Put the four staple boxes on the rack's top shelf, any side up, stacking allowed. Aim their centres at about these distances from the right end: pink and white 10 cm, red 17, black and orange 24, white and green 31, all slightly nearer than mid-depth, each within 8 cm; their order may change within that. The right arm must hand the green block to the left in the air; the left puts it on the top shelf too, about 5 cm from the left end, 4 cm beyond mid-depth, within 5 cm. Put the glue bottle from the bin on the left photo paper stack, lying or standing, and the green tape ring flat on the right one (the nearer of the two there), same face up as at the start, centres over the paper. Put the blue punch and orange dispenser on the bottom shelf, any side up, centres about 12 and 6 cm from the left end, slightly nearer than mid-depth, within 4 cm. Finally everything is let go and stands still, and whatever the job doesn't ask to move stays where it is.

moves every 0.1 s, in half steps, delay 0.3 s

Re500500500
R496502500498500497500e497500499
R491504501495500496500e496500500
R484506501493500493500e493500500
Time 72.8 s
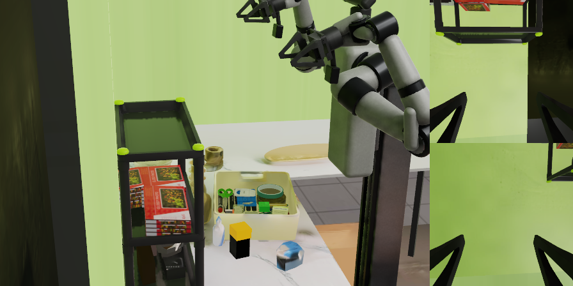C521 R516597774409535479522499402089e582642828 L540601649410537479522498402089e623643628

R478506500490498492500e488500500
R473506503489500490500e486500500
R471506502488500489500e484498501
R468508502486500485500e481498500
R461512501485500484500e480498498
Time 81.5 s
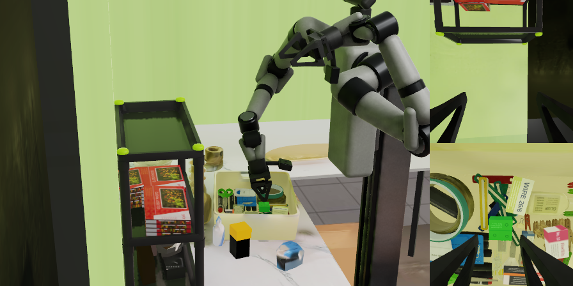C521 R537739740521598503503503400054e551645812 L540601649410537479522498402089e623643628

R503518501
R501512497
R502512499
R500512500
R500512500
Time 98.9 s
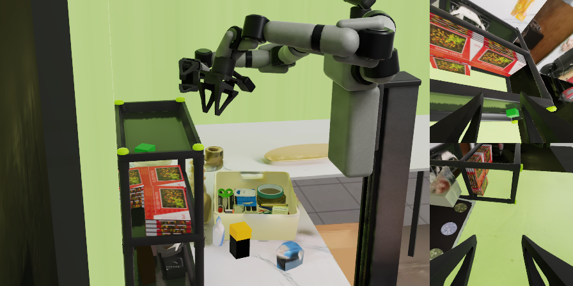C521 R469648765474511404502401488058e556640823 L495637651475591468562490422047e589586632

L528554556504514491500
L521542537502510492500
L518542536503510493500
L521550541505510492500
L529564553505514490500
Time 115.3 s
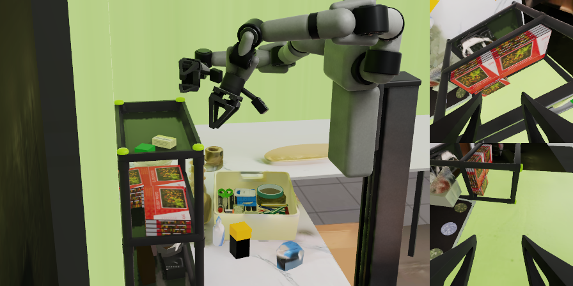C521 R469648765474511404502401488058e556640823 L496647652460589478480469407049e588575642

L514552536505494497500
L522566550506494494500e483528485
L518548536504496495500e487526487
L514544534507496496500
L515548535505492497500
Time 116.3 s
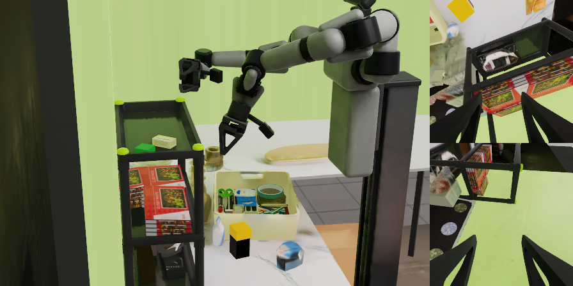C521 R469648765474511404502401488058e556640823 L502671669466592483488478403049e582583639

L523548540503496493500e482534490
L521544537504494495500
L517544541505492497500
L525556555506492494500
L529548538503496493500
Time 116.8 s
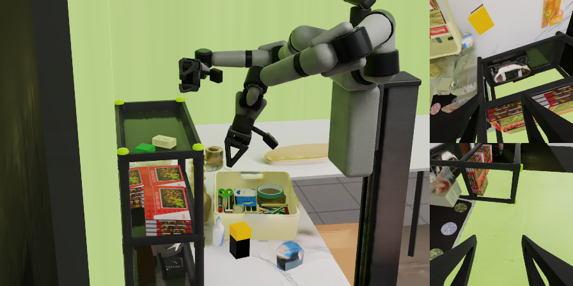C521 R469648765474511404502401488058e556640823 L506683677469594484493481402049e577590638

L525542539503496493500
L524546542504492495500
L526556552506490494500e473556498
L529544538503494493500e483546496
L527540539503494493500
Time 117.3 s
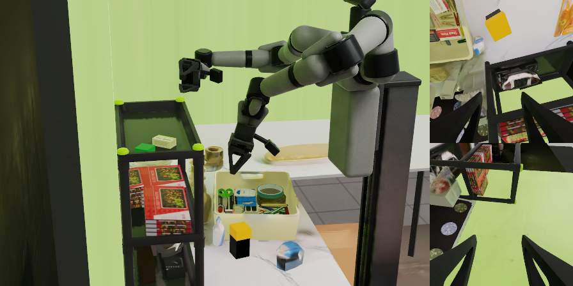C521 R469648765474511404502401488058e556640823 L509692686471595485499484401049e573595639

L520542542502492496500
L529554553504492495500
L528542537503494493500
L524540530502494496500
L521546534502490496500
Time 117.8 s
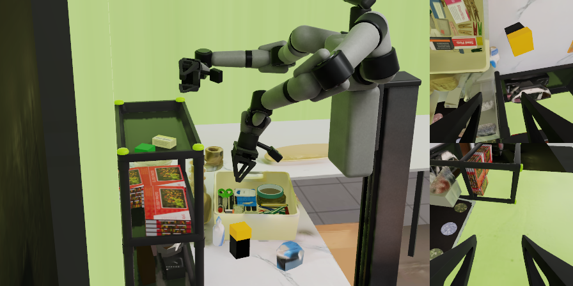C521 R469648765474511404502401488058e556640823 L514704696475596487506488401049e567606640

L532558543501490494500e485570510
L529542531501494494500e492554505
L527542531502492496500
L520546532503490498500
L531556537503490493500
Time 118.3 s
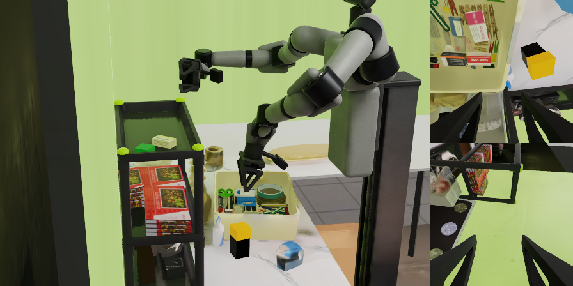C521 R469648765474511404502401488058e556640823 L520715705480597488512490401049e563617643

L532546525500492493500
L520536516501492497500
L518534510501494497500
L518534505500494496500
L520530506e508534502
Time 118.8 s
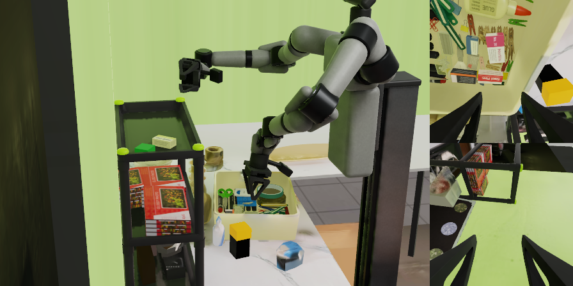C521 R469648765474511404502401488058e556640823 L525725713483598490519493402049e561627645

L513522506499496498500e508530502
L513520501
L506514498499494498500
L506512501
L507512503
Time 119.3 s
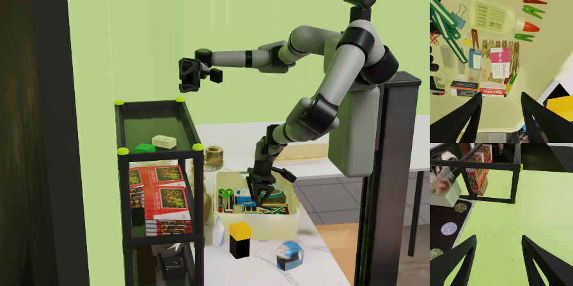C521 R469648765474511404502401488058e556640823 L528732715484598489522493403049e562635647

L506514501
L507514500499496498500
L507508500
L506504501
L503502498
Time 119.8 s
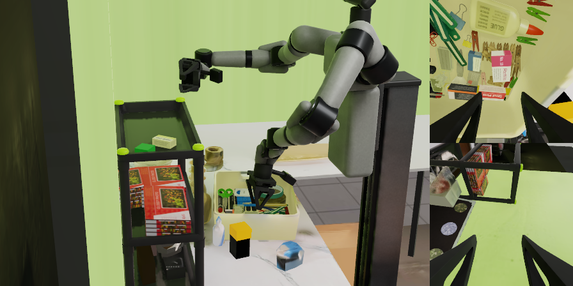C521 R469648765474511404502401488058e556640823 L529735715484598489525493403049e562637647

L503502498
L503502498
L503502498
L503502498
hold
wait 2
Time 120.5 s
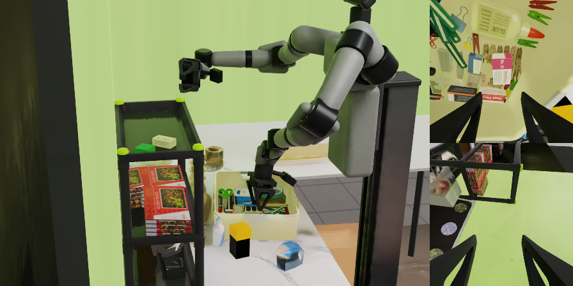C521 R469648765474511404502401488058e556640823 L529735715485598489526493404049e562638648

hold
L498522497500502500500
L497540495500504500500
L497544495501506502500
L500524504503506501500
L503520508
L500520507
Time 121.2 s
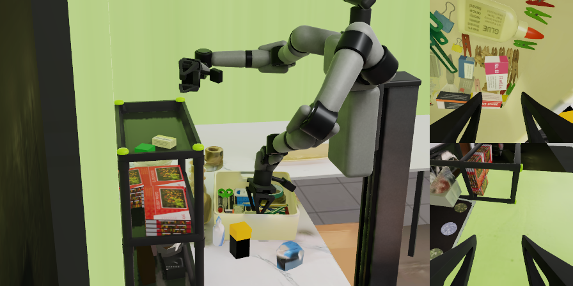C521 R469648765474511404502401488058e556640823 L529741713485598487526491404049e562640649

L500522504
L499516506
L499512506
L499512506
L499512506
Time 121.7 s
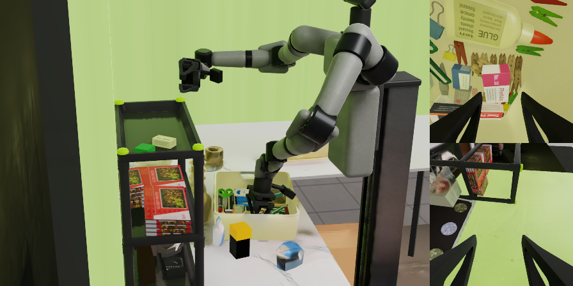C521 R469648765474511404502401488058e556640823 L529746713485598487524491403049e562643650

L499512506
L498510508
L500504507503502501470e506510498
L500500507503502501470e507508496
L499498506503500501481
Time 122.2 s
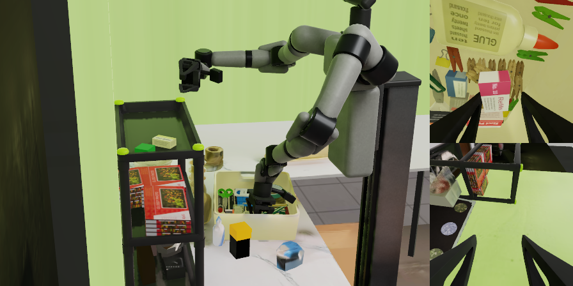C521 R469648765474511404502401488058e556640823 L529749712486598487524491403049e563645651

L502498503503502501488
L500498504503502501488
L501498502502502499488
hold
hold
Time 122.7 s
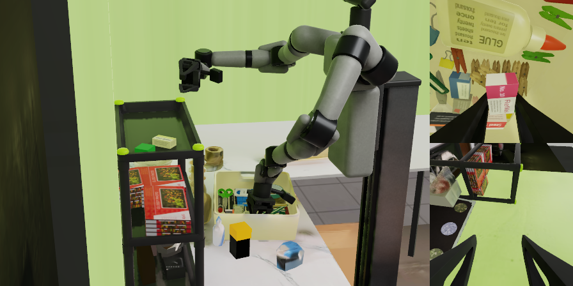C521 R469648765474511404502401488058e556640823 L529750713485598488524492403032e563646652

hold
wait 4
L500478500
L501458502
L492426498498496501490
L483410487497492502490
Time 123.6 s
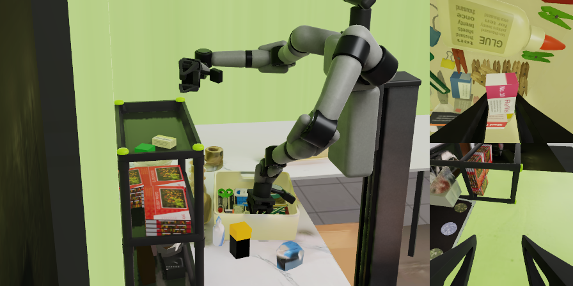C521 R469648765474511404502401488058e556640823 L529749714485598489523493403032e563645651

L468396480498488501490
L460394471498486501490e512450464
L456394464496484500490e517454463
L464400461497484499490
L465402460499484498490
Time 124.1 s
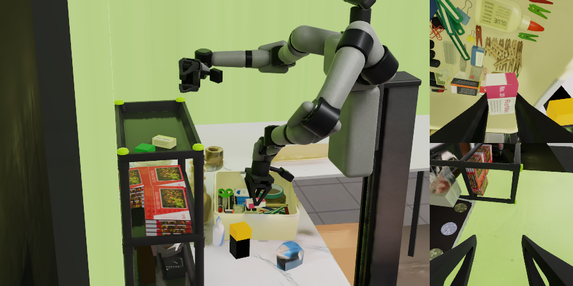C521 R469648765474511404502401488058e556640823 L526729715485599491527496404032e563635645

L460398459497482499490
L460398459496482500490
L462398463498482501490
L464398461498482501490
L464396459498482501490
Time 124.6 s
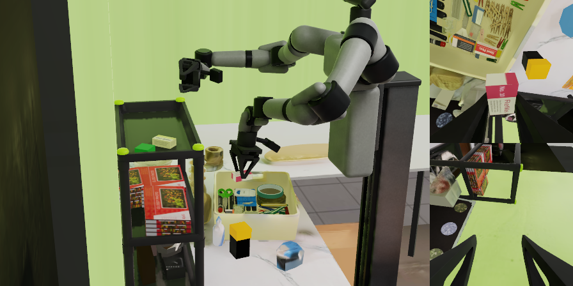C521 R469648765474511404502401488058e556640823 L516705708486599490539496408032e566624638

L467396459498482501490
L467396459498480501490
L470398460498480501490
L471398462498480501490
L469396458499480503490e516434506
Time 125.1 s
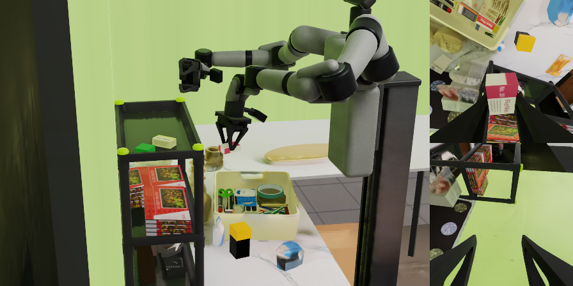C521 R469648765474511404502401488058e556640823 L505677699487598489554498416032e570609635

L467396455499478503490e516430511
L462394451500478504490
L462394455502478503490
L456406450502476503490
L447414446502476503490e495460522
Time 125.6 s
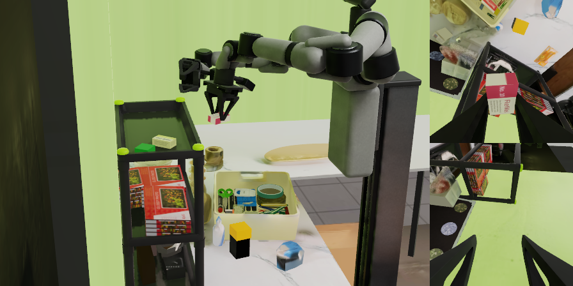C521 R469648765474511404502401488058e556640823 L498651690486598488567500425032e573596636

L443444451503478501490e485468529
L441464464502482503490
L442482473503486501490
L464496480502492499490
L461504475500490500490e481488526
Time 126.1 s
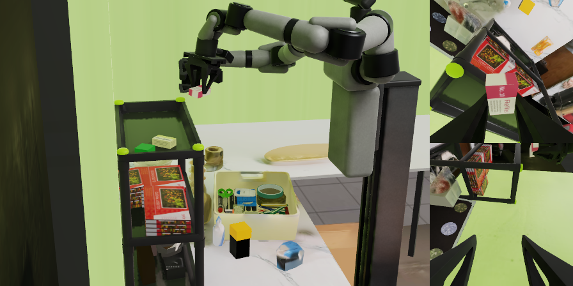C521 R469648765474511404502401488058e556640823 L484629677483598488580506440032e573587639

L450512470502488499490e474490533
L436510463504482502490
L457500485502490503490
L463518490501494502490
L462530484502494499490e472502530
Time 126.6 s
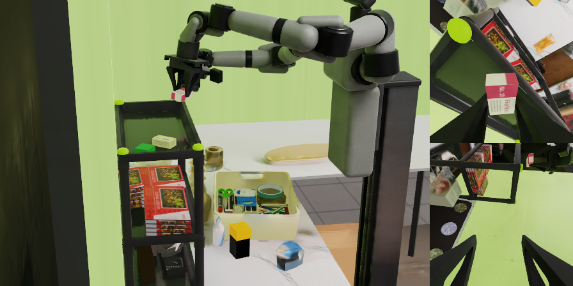C521 R469648765474511404502401488058e556640823 L473630669485598488586507449032e567587645

L460536478502490499490e471502533
L471528485502492499490
L479520501
L487524501
L492526495e494496513
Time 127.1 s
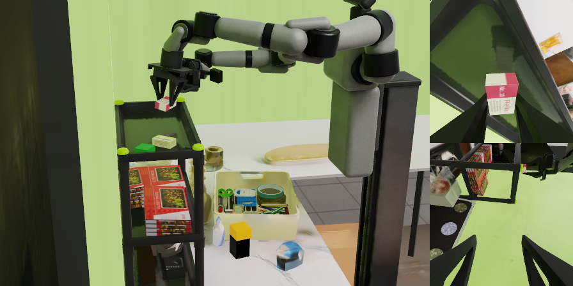C521 R469648765474511404502401488058e556640823 L464634664485598488590509456032e561589650

L495524496e494494516
L497518499
L494506506
L494510502
L495516496
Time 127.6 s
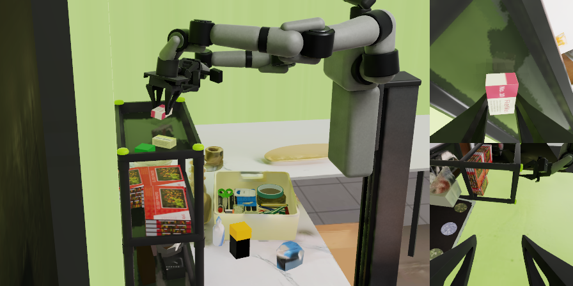C521 R469648765474511404502401488058e556640823 L461640664484598489590509457032e558590653

L496514498
L496510498500498500515e499492513
L498508497499498498515e499490513
L502504499499498498512
L499496506
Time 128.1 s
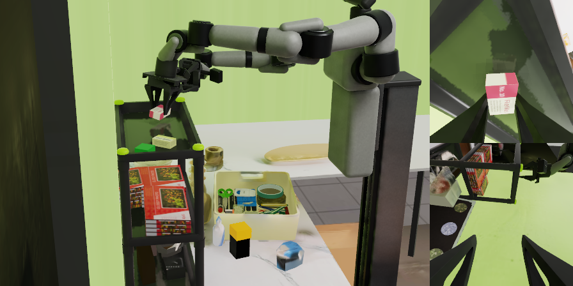C521 R469648765474511404502401488058e556640823 L459641664483598490589511456032e558590653

hold
hold
hold
hold
hold
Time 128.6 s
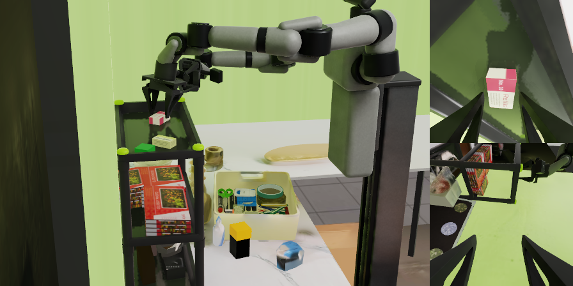C521 R469648765474511404502401488058e556640823 L459642664484598489590510457045e557589655

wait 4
L504476500
L506452501
L526426512
L546416520502498499500
L563448529503498498500
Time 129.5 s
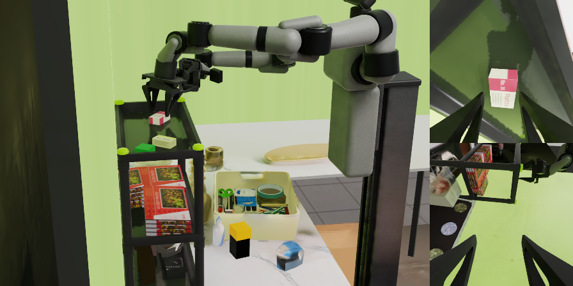C521 R469648765474511404502401488058e556640823 L460640665484598489590510457045e558588655

L565482525503494498500
L568502528504494495500e550466482
L541502516e533474496
L538502519503498501500
L549510528506496501500
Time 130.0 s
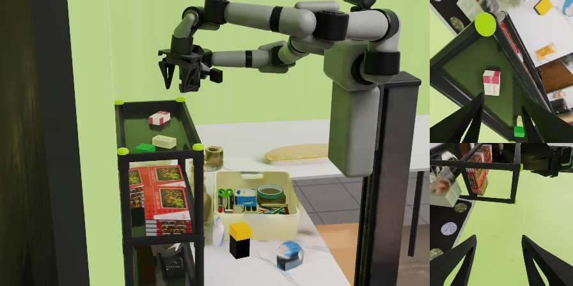C521 R469648765474511404502401488058e556640823 L472628673487599492591509460045e567579652

L565524535505496497500
L541514519
L531522516503498501500
L536540522504494500500
L548558531505494497500
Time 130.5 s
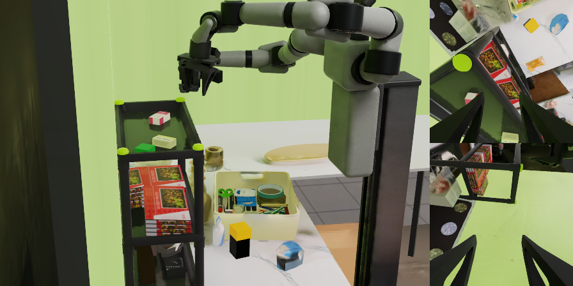C521 R469648765474511404502401488058e556640823 L484632680490599496593508463045e575575650

L530534521
L519538514503498501500
L515552516506496501500
L526572526506496498500
L521552518
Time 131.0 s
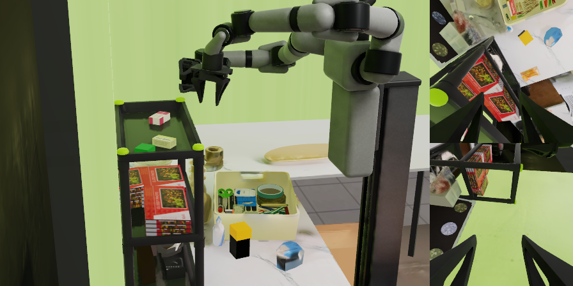C521 R469648765474511404502401488058e556640823 L492640685490600498594508467045e578574648

L515550516503496498500
L513560520504494500500
L520574528506496498500
L519558523e483530487
L515552519503498498500e483532487
